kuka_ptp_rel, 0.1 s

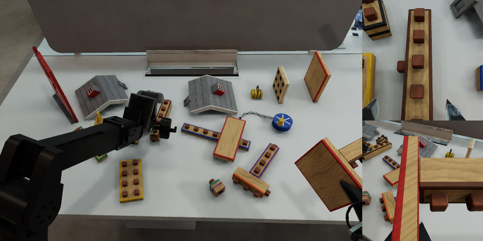R joints -40 41 36 -35 -62 -37, 242 -305 214, 84 44 -32, 46 -89 -1, 16. L joints -22 122 84 -7 -7 -6, 527 118 55, 69 -14 -71, -21 -98 -1, 61. Camera -1 -1 701, 64 4 -77, 2 -100 -3

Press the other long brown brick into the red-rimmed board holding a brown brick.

R: GRIP(0.0)
L: PTP_REL {A1 -0.09, A2 1.40, A3 1.33, A4 -0.08, A5 -0.14, A6 -0.07}
L: GRIP(61.6)
